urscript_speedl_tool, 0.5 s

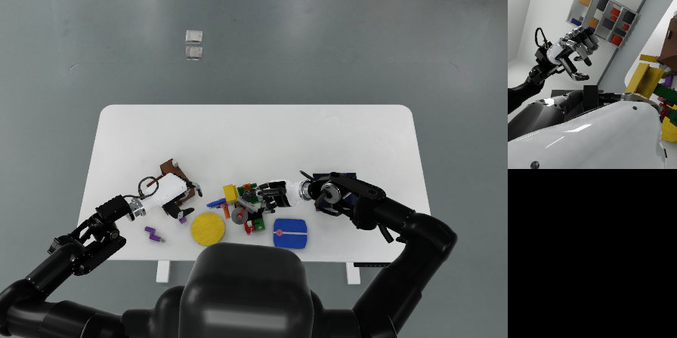R -37 987 348, -100 -2 -3, -3 90 43, 15, tips -19 118 200, -20 161 220, -32 110 174, -53 115 167, -72 125 156. L -180 981 321, 72 67 -20, 47 -25 85, 37, tips 30 111 190, 32 183 200, 39 126 149, 60 131 142, 82 135 135. Camera 1221, -2 92 40, 100 2 0

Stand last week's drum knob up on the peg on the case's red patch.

speedl(in_tool([-0.015, 0.008, 0.024, 0.04, 0.22, 0.39]), a=5) # right
rq_move(255) # right
set_thumb([0.000, 0.000, 0.000]) # right
set_index([0.000, 0.000, 0.000]) # right
set_middle([0.000, 0.000, 0.000]) # right
set_ring([0.000, 0.000, 0.000]) # right
set_little([0.000, 0.000, 0.000]) # right
speedl(in_tool([-0.045, 0.006, -0.010, 0.28, 0.20, 0.33]), a=5) # left
rq_move(125) # left
set_thumb([0.000, 0.000, 0.000]) # left
set_index([0.000, 0.000, 0.000]) # left
set_middle([0.000, 0.000, 0.000]) # left
set_ring([0.000, 0.000, 0.000]) # left
set_little([0.000, 0.000, 0.000]) # left
